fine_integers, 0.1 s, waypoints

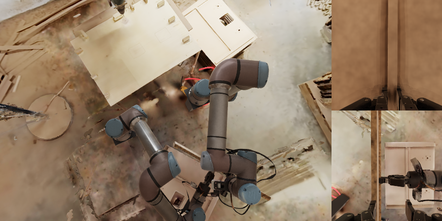R -503 -141 794, 3 5 -100, -59 81 2, 50. L -489 -158 548, 59 -81 4, -1 4 100, 17. Camera -201 51 1894, 14 -6 -99, -42 -91 0
-50299,-14093,79362,-9574,29512,563,4996,-48889,-15812,54804,14725,4955,4908,1687

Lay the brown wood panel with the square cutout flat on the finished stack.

-52411,-12166,80500,-9458,29139,1005,5051,-48955,-15837,54832,14717,5017,4901,0
